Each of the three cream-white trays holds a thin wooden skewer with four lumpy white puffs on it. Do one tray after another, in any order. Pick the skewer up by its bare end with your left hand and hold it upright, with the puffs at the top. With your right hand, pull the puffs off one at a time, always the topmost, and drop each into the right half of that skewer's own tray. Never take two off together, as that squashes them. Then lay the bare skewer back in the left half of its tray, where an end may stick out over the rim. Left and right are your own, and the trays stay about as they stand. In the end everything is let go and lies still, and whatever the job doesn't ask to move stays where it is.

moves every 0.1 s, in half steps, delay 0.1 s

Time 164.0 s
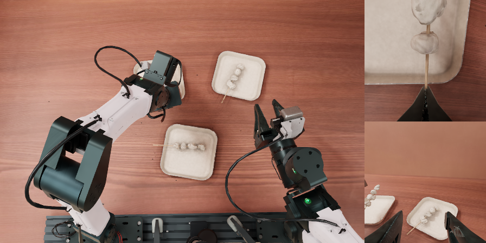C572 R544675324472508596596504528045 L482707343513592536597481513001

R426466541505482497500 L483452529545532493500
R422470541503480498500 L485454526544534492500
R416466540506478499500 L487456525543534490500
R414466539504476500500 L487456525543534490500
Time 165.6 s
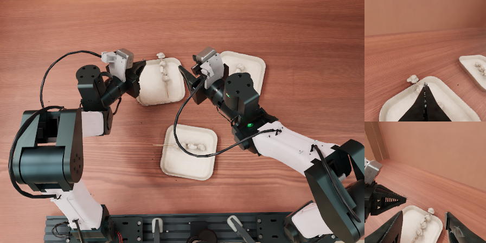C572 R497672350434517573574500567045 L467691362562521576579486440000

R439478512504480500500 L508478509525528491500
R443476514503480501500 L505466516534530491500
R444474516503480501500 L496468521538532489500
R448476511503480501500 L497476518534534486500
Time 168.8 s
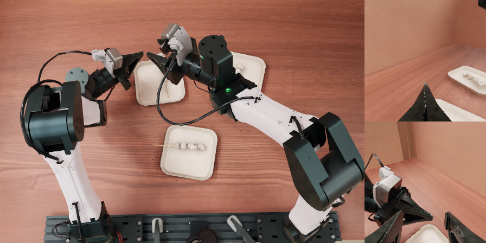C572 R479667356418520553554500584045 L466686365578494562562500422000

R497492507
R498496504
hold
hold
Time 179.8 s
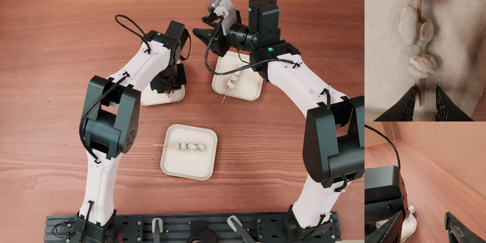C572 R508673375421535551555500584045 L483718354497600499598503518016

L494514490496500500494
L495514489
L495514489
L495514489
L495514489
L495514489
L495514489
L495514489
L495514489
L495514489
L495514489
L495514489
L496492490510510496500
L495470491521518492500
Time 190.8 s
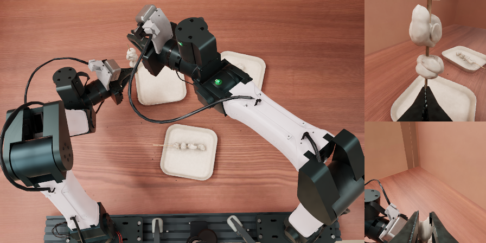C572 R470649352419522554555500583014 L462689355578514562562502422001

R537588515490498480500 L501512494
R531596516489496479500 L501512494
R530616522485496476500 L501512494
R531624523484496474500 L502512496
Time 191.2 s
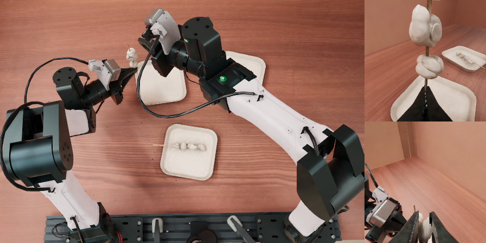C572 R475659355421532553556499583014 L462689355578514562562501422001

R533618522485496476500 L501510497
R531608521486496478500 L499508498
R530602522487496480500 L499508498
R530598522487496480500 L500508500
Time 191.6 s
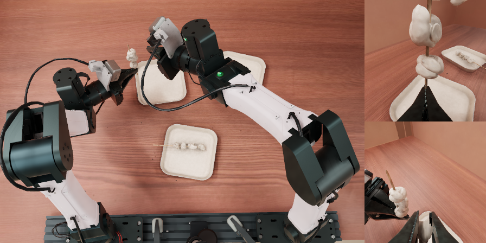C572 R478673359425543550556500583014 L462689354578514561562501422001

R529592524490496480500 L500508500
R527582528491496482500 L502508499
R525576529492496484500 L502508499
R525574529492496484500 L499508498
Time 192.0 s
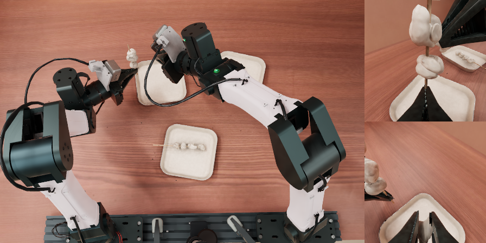C572 R481690362431555546556500583014 L462689354578514561562501422001

R528578530492496484500 L499508498
R528578530492496484500 L500508500
R530580529492496484500 L500508500
R528576527493496485500 L502508499
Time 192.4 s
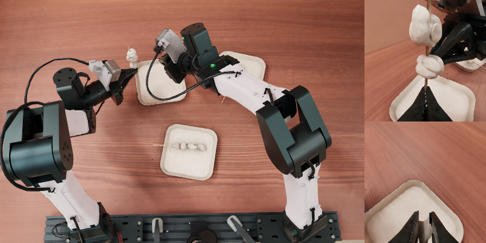C572 R483701366435562543555500583014 L462689354578514561562501422001

R527572525493496485500 L500508500
R527564521496496490500 L499508498
R525558518499498494500 L499508498
R522538512501498497524 L500506500
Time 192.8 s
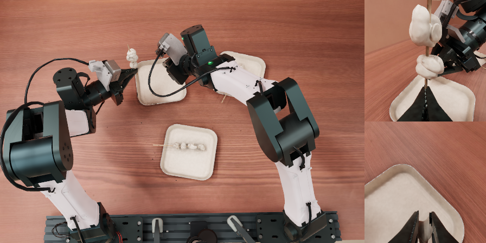C572 R485712369438568540554500584014 L462689354578514561562501422001

R520524509501498497524 L502508499
R518512506501498497512 L500506500
R518512506 L499508498
R518512506 L500506500
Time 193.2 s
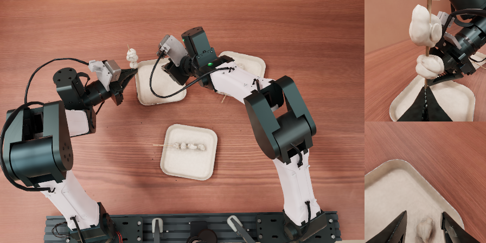C572 R485714369438568540554500584037 L462689354578514561562501422001

R518512506 L500506500
R506474482507498512507 L500506500
R495436461516500526507 L500506500
R489410429516498533500 L500506500
R478378419517498539500 L500506500
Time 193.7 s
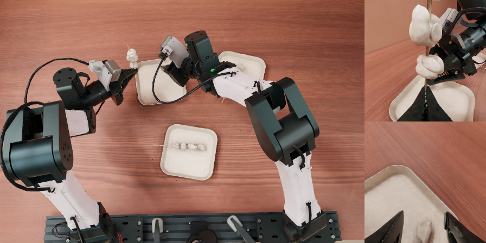C572 R485711369434559546555496583043 L462689354578514561562501422001

R464362412519496542500 L500506500
R463374405516494542500 L500506500
R464390414513496539500 L500506500
R463400424510498536500 L500506500
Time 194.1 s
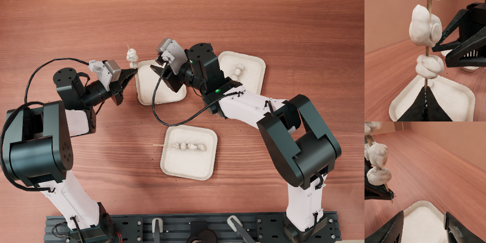C572 R478689359422533553555494584043 L462689354578514561562500422001

R464428454504500526500 L500504500
R469450477499502514500
R480470498497504507500
R479466508499504506500
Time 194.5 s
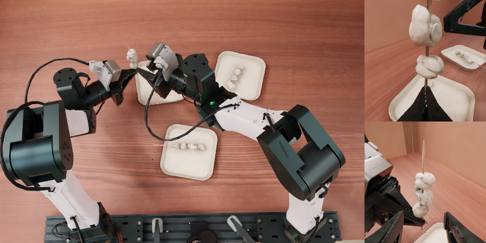C572 R471679352418521553554497584043 L462690354578515561562500422001

R479470511
R477484509
R476496508
R478504506
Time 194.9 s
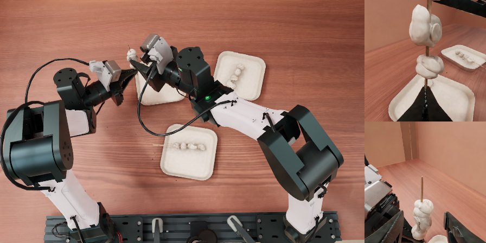C572 R468673355418518554555497584043 L462690354578515561562500422001

R482504504
R484500505497500499495
R484500505497500499495
R482500504
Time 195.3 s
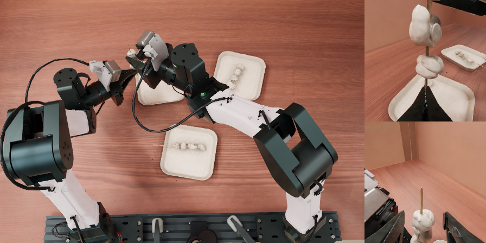C572 R465673356418518554555497584040 L462690354578515561562500422001

R484504501
R489506497
R495508496
R495508496
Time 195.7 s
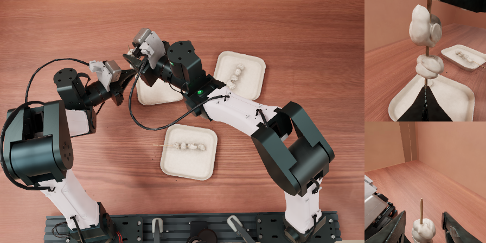C572 R464672357418518554555497584039 L462690354578515561562500422001

R495508496
R495508496
R495508496
R495508496
R496506498
R499502498
hold
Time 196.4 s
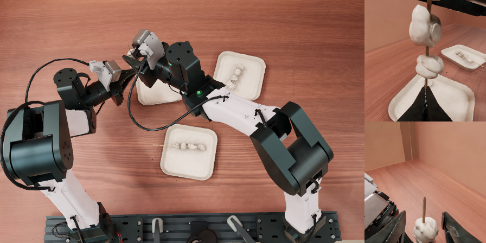C572 R463673357418519554555498584039 L462690354578515561562500422001

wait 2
R500500500498500501495
R499498498500500500495
R500500500500500500495
R500498500500500500495
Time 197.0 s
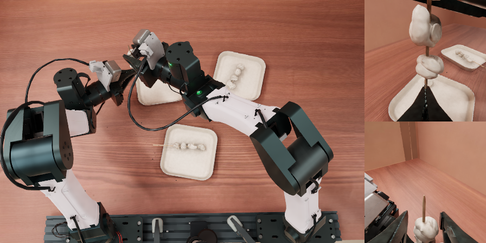C572 R463673357418519554555499584034 L462690354578515561562500422001

R500498500500500500495
R500498500500500500495
R500498500500500500495
R500496500500500500495
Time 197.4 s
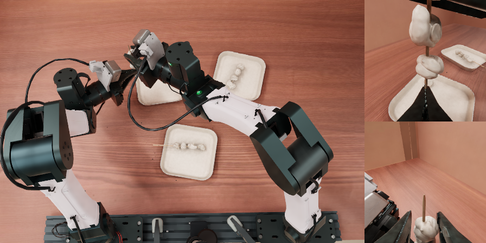C572 R463673357418520554555499584027 L462690354578515561562500422001

R500498500501500502495
R499498498501500502495
R499498498501498502495
R499498498501498502495
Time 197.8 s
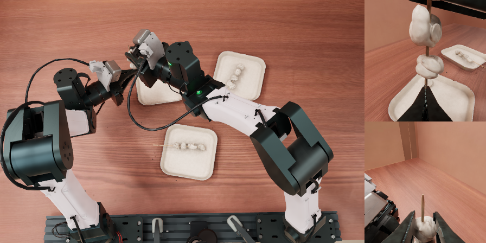C572 R463673357418520554555499583020 L462690354578515561562500421001

R499498498501498502495
R499498498501498502495
R499498498501498502495
R499498498501498502495
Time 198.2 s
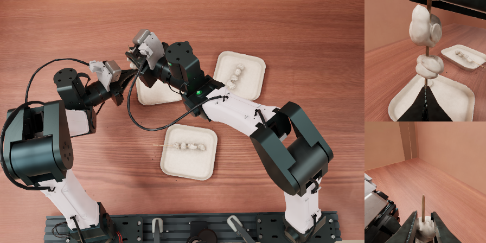C572 R463673357418520554555499583016 L462690354578515561562500421001

R501474497500498500509
R503452498
R503428498
R504402495505500504500
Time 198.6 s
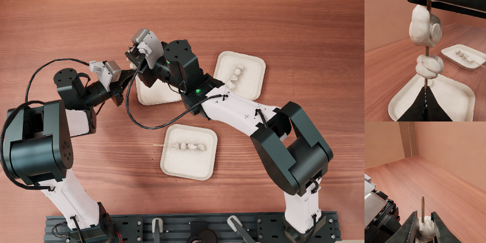C572 R463674357419524554555500583017 L462691354578515561562500422001

R504378495510500508500
R505360497514500510500
R505350497516500514500
R504342495519500516500
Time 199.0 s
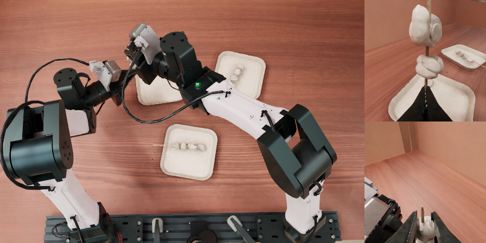C572 R463671357420530552555502583017 L462690355578515561562500422001

R504354495519500516500
R509356492520500518500 L502500496
R513356490520500518500 L502502496
R525360480519500516500 L502502496
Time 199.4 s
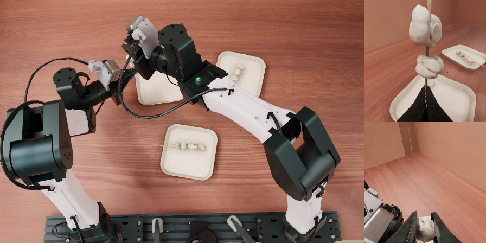C572 R463665357420530552555502583017 L462690355578515561562500422001

R537364472518500515500
R558388464514500510500
R574444459506498501500
R569522471495498489500
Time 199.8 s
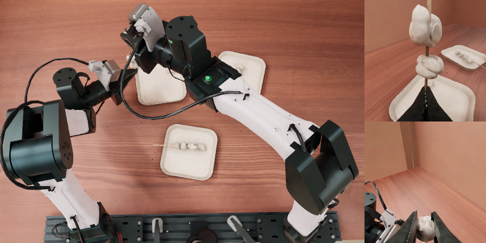C572 R466648353418520554555499584017 L462690355578514561562500421001

R561572493488500481500
R548590506489500479500
R540588508491498477500
R536592513491498477500
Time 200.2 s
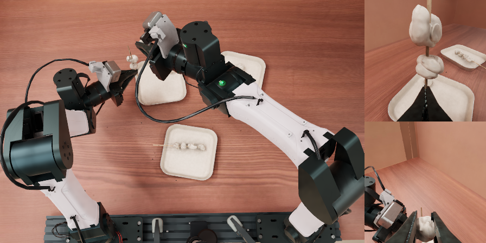C572 R474656352420529553555500583017 L462690354578515561562500421001

R534608517488498477500
R534622517485498476500
R534622514484498474500
R534616514487498475500
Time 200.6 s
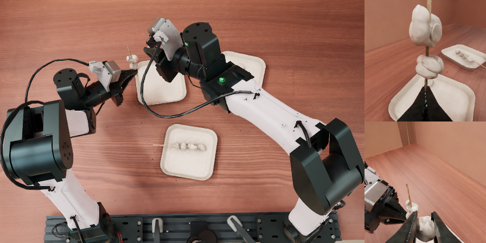C572 R477668355423538551555500583017 L462690354578515561562500422001

R534610514487496475500
R536612513487496475500
R537608515488496477500
R534598517489498479500
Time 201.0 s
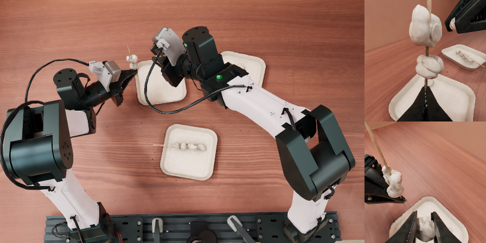C572 R480684357428551547555500583017 L462690354577515561562500422001

R534594517489498479500
R531588521490498480500
R530580526493498481500
R528572527495498484500
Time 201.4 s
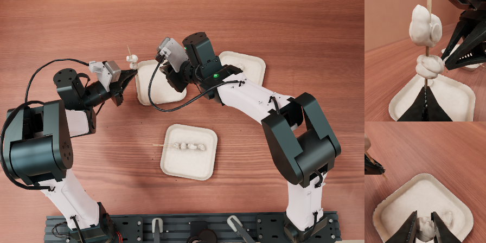C572 R484700359434562542555502584017 L462690354577515561562500422001

R530572526497498483500
R527564521500498488500
R525558518502498492500
R521534515502498496521
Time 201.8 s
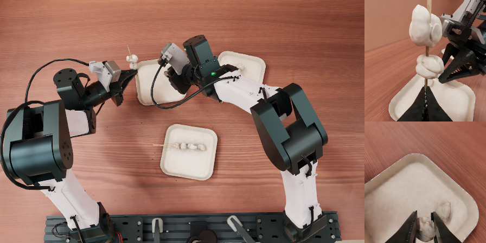C572 R486712361437567539554501584017 L462690354577515561562500422001

R520520509501500494521
R517508508502500496510
R516506507
R516504507
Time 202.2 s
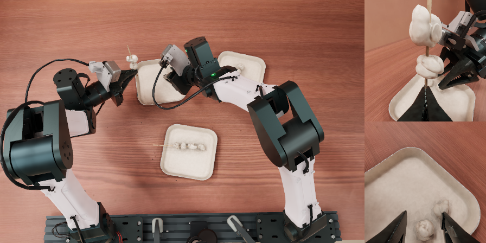C572 R487715362438568539554501584037 L462690354577515561562500422001

R516506507
R504474491509500511507
R490442476519500523507
R487426452519500531500
R477402439518498536500
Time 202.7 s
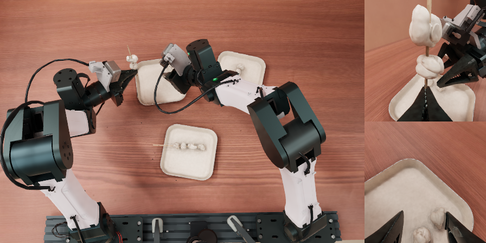C572 R486711363433559546555497583043 L462690354577515561562500422001

R466388434520496540500
R468392433518496541500
R465404439513498537500
R461410449512498535500
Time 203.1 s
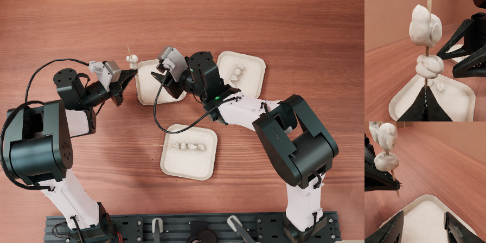C572 R478694356422533553555495584043 L462690354577515561562500422001

R465430470508500524500
R474450488501502513500
R482462504500504507500
R481460514503504505500
